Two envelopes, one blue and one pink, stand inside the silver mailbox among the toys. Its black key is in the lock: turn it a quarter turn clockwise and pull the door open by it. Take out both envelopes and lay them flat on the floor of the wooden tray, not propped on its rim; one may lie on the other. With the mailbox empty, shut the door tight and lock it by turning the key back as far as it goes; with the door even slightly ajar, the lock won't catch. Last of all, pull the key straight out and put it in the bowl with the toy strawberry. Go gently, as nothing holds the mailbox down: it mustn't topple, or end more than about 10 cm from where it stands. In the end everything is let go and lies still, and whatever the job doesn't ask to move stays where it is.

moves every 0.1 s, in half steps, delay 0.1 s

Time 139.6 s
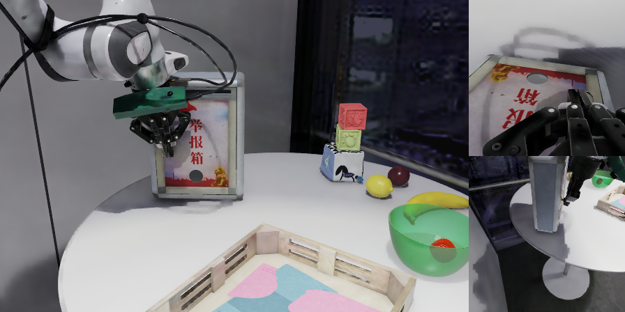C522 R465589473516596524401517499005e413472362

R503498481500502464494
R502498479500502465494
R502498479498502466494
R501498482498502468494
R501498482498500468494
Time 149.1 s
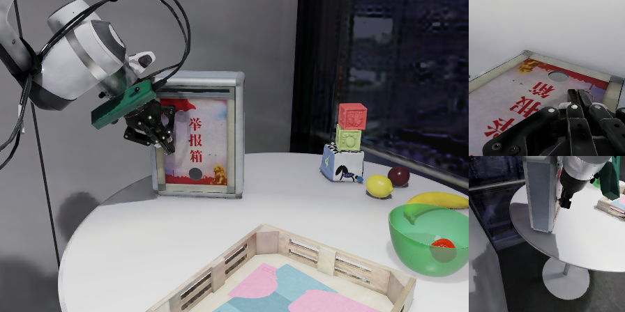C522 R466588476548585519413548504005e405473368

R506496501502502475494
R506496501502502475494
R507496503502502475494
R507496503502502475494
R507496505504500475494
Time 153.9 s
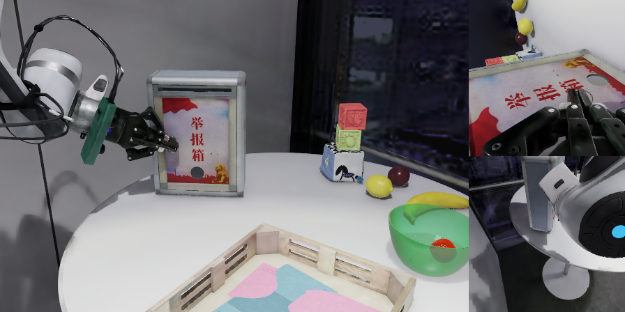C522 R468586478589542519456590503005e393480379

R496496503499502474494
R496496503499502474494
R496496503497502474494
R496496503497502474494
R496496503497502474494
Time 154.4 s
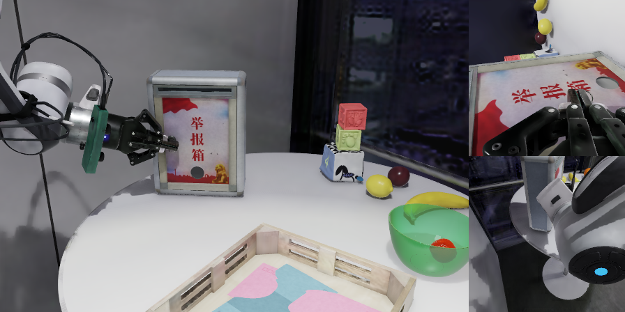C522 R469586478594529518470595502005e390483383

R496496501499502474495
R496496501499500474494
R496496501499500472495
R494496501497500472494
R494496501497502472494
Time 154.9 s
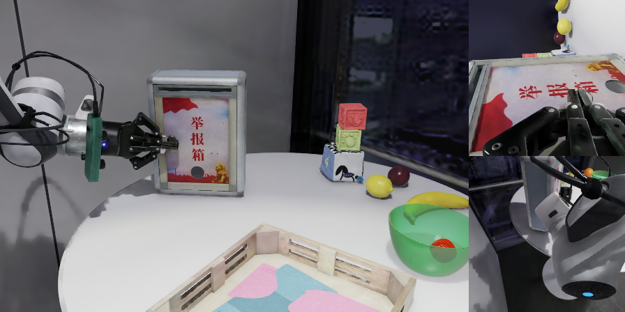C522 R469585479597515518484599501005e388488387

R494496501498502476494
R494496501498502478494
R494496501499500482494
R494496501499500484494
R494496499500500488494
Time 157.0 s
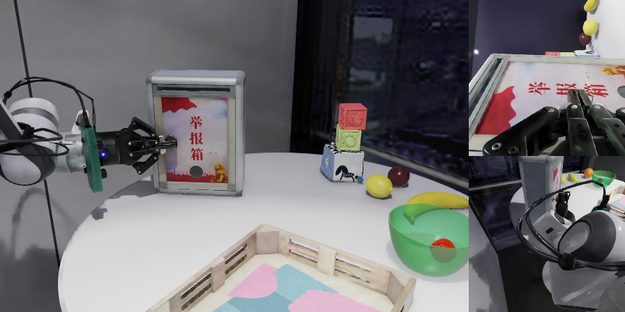C522 R468584479598498518502600500010e384495392

R498500498501502508500
R501502496499504506500
R505504493499504506500
R505504493499504506500
R505504493499504506500
R505504493499504506500
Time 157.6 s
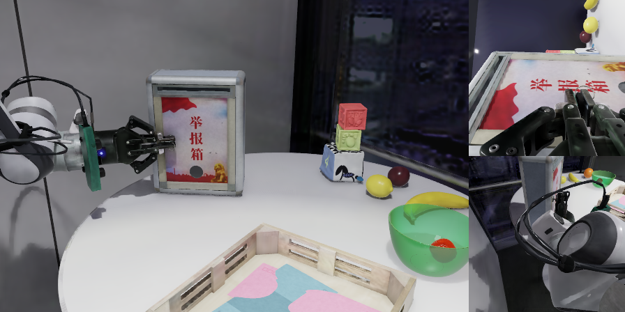C522 R467584480598498518502600501011e383494392

R503504495499502506500
R504504497
R504504497
R504502497
hold
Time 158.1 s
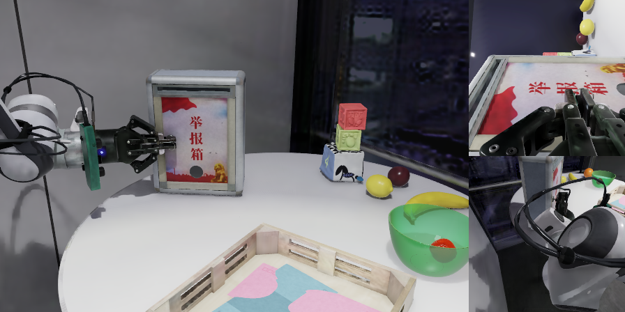C522 R468584480599501517499600501011e384494391

hold
hold
hold
hold
R500500498500500500488
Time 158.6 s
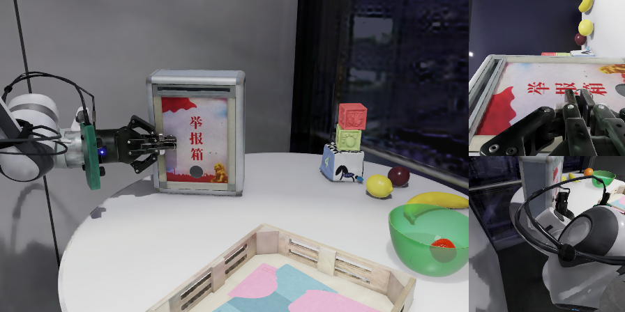C522 R468584479599501517499600500011e384493391

R500500498500500500488
R500498500500500500490
R500498500500500500494
R500498500500500500494
R500498500500500500494
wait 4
R500498498
hold
R499498494
R499498492
R498498490
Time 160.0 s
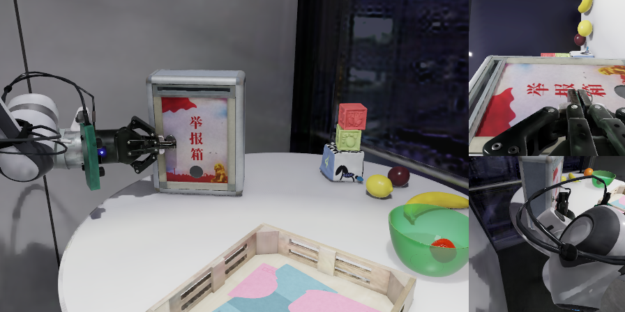C522 R468584479599502517498600500006e384493391

R498498488
R498498486
R497500484
R497500482
R497500480
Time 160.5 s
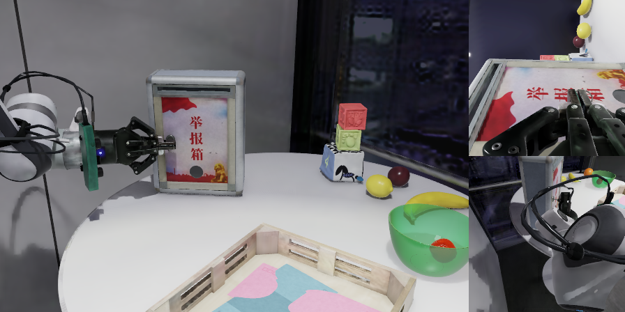C522 R468584477599503517498600499006e384492390

R496500478
R496500474
R496498474
R496498474505498495494
R495496483505498495494
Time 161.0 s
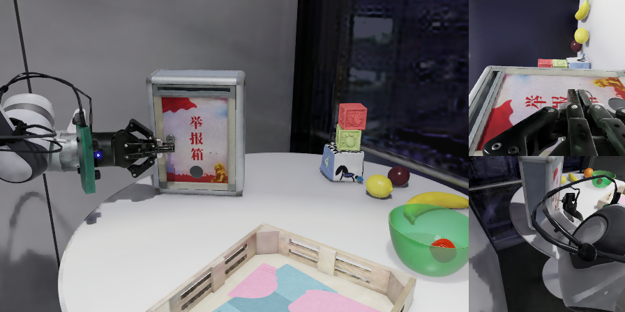C522 R467585473599504516497600498006e384490389

R496494490505498495494
R497492496505498495494
R498492500505498493494
R498492500505498493494
R498494502505498493494
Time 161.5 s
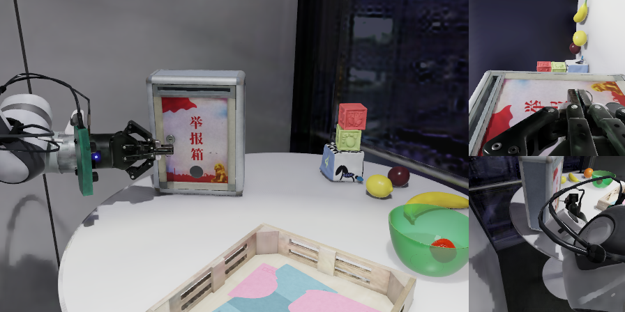C522 R467585471599504516496600498006e384489388

R498494502505498495494
R499496504
R501498504
R503500504
R505502503
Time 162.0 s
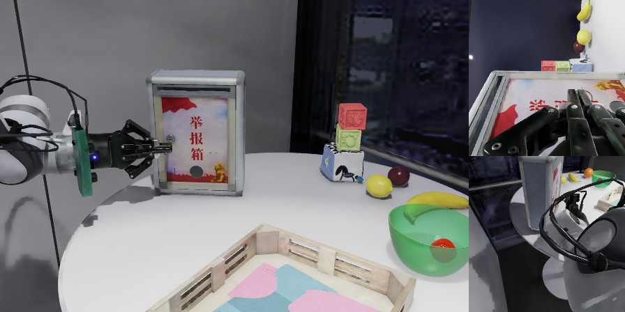C522 R466584471599502516498600501006e384489388

R502504502
R502504502
R500504502
R500504502
R500504502
hold
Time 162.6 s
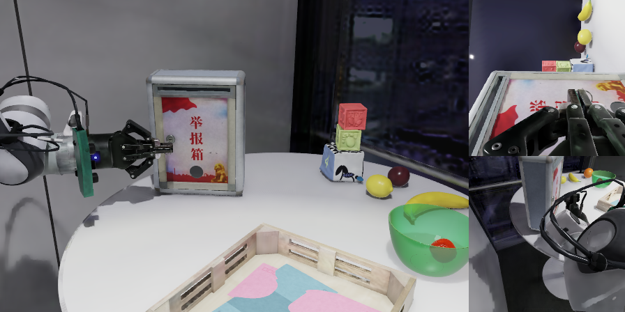C522 R467584471599501517499600501006e384489388

hold
hold
R501498504
R501498504
R501498504
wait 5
R517498481501504504494
R532494462503508506494
R573496443509516517494
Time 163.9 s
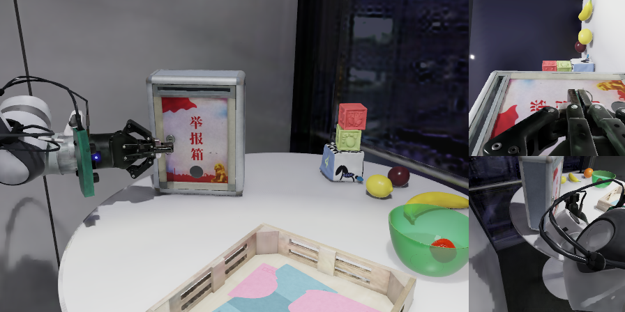C522 R468584471599501516499600501006e384489388

R607500428515524526494
R634504420519532537494
R647502422522536543494
R646502430523538549494
R642506439523538551494
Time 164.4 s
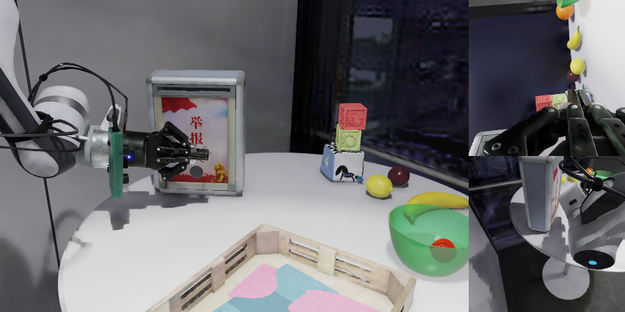C522 R490584460599513501487598511006e394487386

R638508443524538555494
R635512448524536557494
R635512450526534558494
R635512450529534560494
R633512448531532564494
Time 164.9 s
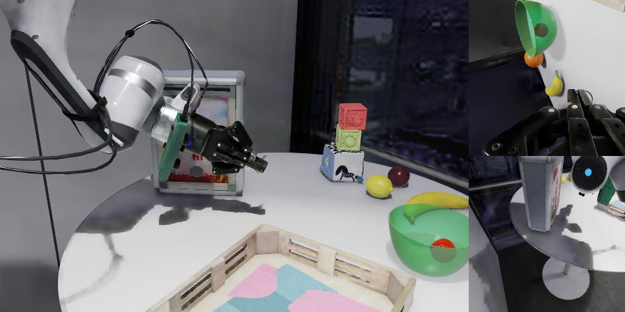C522 R518586447587545481463587533006e410485380

R631514449536528565494
R631514449542524564494
R631514447548520563494
R631512447553516558494
R631508447558514551494
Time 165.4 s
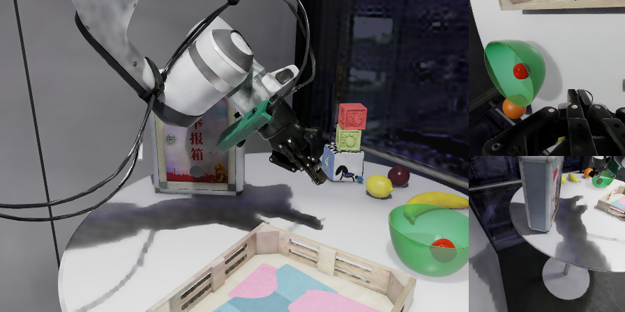C522 R544587432558579481443557560005e429487369

R633506448560512542494
R635504450563510536494
R636506456566508527494
R641508459567510521494
R623518474555508513494
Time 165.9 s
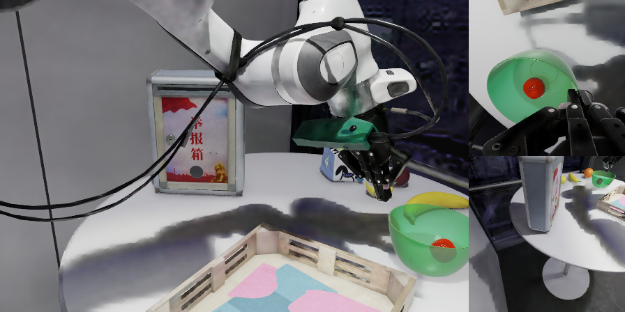C522 R568588417535593507441516579005e447495354

R606526490546506508494
R567522513531502503494
R537510526520500500494
R520498531514498500494
R511486527510498498494
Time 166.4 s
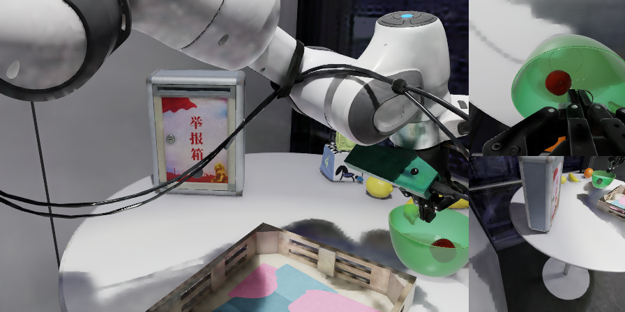C522 R582594411531592524444497583005e458507347

R509482519508498499494
R506484511508498499494
R505490507
R502496502
hold
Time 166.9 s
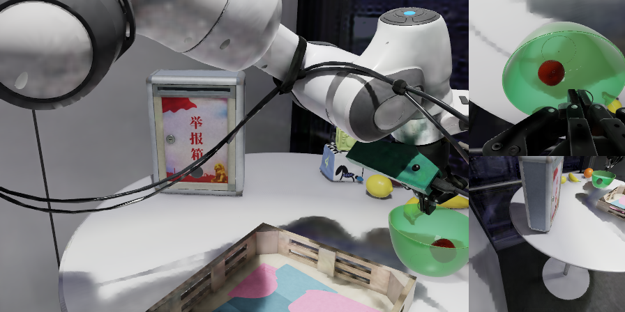C522 R583592414531591527444495583005e458508347

hold
hold
hold
hold
hold
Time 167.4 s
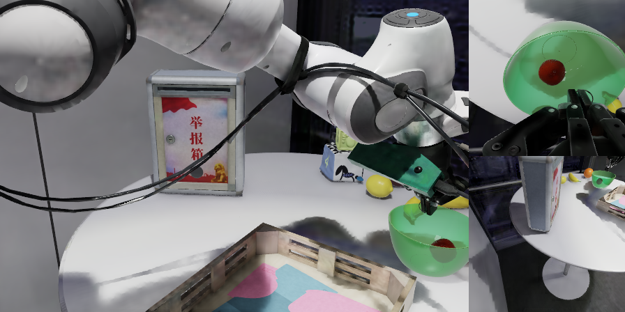C522 R584592414531591528443494582005e458509346

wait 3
R496520503501504506495
R493540505502506510494
R493558509502508514494
R496568513503510516494
R498566514502510514494
R503562516502508512494
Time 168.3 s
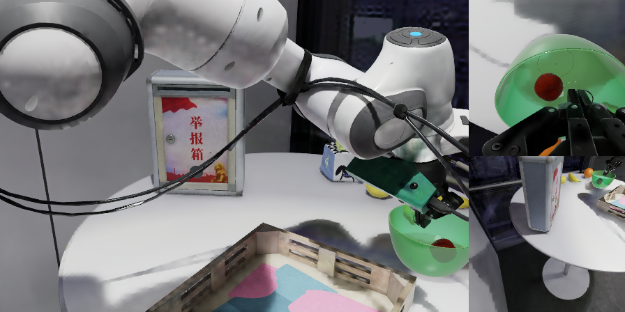C522 R583600415527592529445490583005e460512347

R503554516502508510494
R505548515501508508494
R504540513499506508494
R504536511499506506494
R506532511499506504494
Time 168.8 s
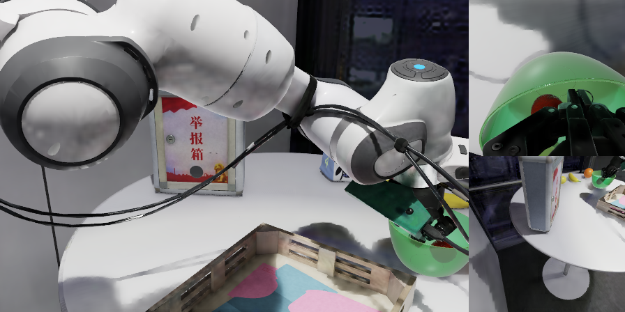C522 R583610416524592530448486584005e462521349

R506530509499506504494
R503520508499504504494
R503512506499504504494
R501504504497504505494
hold
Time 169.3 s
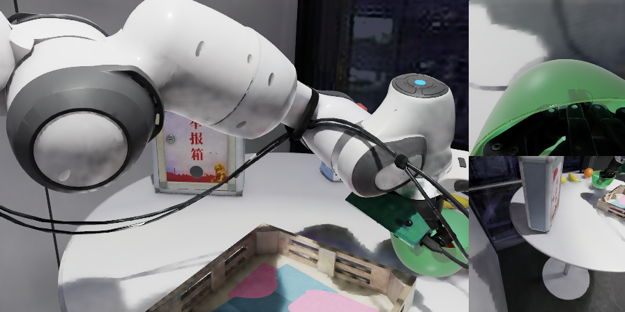C522 R584614417524592531448485584005e463526350

R499498504
hold
hold
hold
R501504496
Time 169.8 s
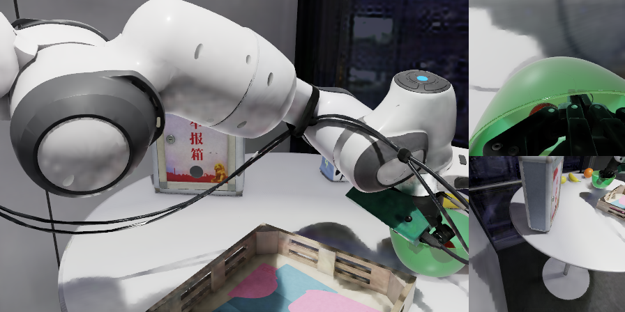C522 R583614418522593530449485585005e462527350

R501504496
R501502496
hold
hold
hold
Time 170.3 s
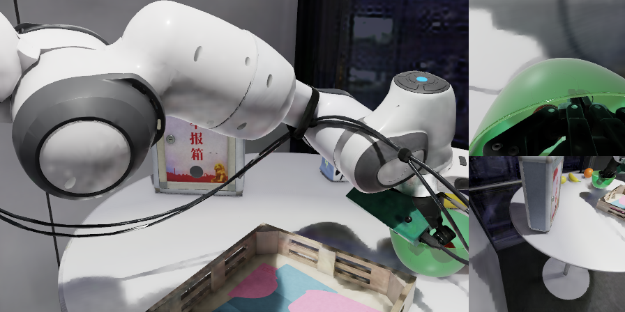C522 R584615418523593529450486585005e462528351

hold
R498498500500500500514
R498498500500500500513
R498498500500500500513
R498498500500500500505
hold
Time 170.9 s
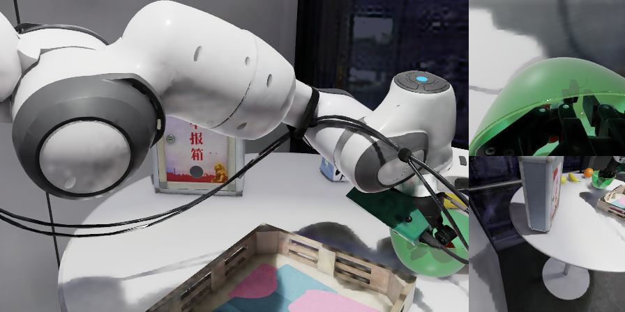C522 R584614418523593529450486585019e462528351

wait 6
R495484497
R495468495
R492452491
R488442488
R483430483
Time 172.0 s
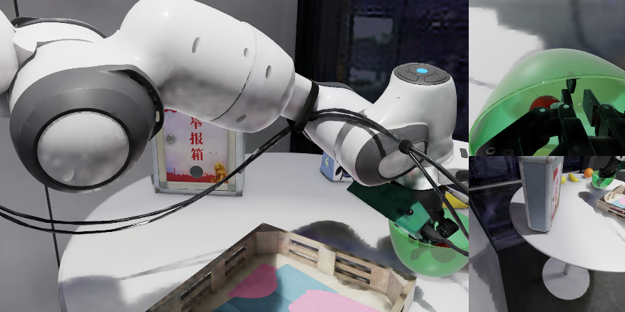C522 R584610418524593529450486585019e462526351

R478420477
R473408474
R469398473
R467406475
R466418480
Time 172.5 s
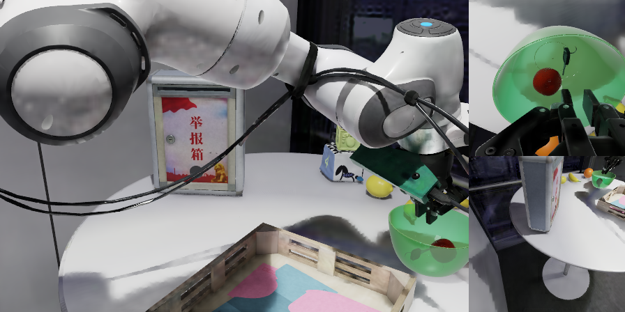C522 R584594416525592528450487586019e460515349

R469452485
R474480492
R479500496
R484506499
R486506498
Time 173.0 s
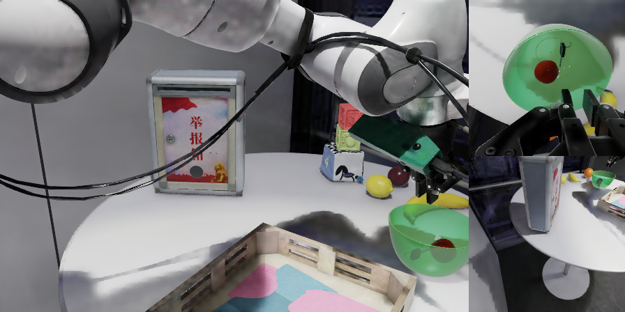C522 R582586414524593528450488586019e457507347

R490500500
R492498499
R494496501
R496496501
hold
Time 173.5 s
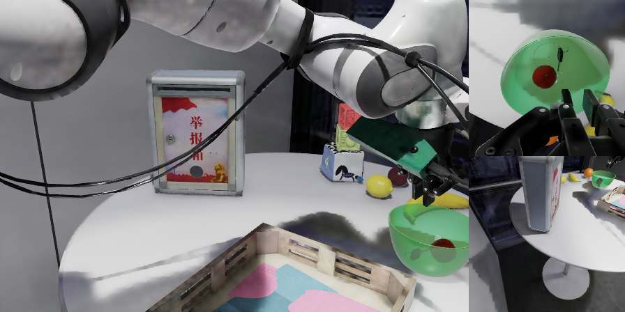C522 R580586414523593529451486586019e457506346

hold
hold
hold
hold
hold
